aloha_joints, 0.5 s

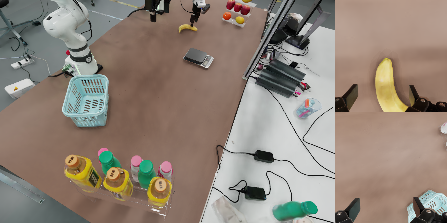R joints 2 -5 -1 -91 -2 90 6, 535 -516 525, 6 -3 -100, -7 -100 2, 88. L joints -24 11 1 -147 0 157 -18, 418 362 57, -1 0 -100, -6 -100 0, 85. Camera 855 -1140 881, -21 54 -81, 89 45 7
[-0.417, 0.187, 0.013, -2.566, 0.005, 2.744, -0.312, 0.97, 0.034, -0.082, -0.017, -1.590, -0.032, 1.567, 0.097, 1.00]

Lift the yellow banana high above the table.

[-0.420, 0.273, 0.017, -2.557, 0.013, 2.822, -0.323, 0.67, 0.034, -0.082, -0.017, -1.590, -0.032, 1.567, 0.097, 1.00]
